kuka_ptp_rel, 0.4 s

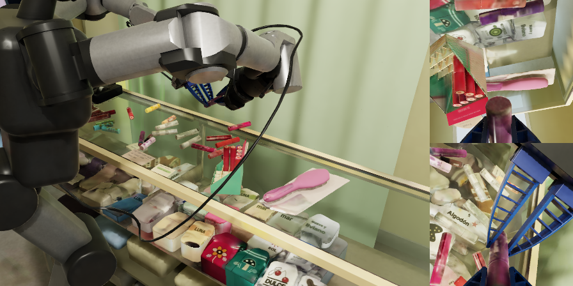R joints 78 -155 -68 -67 -1 -69 -61, 441 -101 195, -10 83 -54, 68 46 57, 16. L joints -100 57 -88 -99 -68 -34 116, 434 -51 172, 20 -63 -75, 98 19 10, 15. Camera -156 -1016 648, 47 74 -48, 84 -54 -1

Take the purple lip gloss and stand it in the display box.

R: PTP_REL {A1 -0.28, A2 0.14, A3 0.00, A4 0.22, A5 0.07, A6 -0.42, A7 0.26}
R: GRIP(0.0)
L: PTP_REL {A1 -0.04, A2 -0.01, A3 0.03, A4 0.00, A5 0.02, A6 -0.06, A7 0.00}
L: GRIP(29.5)
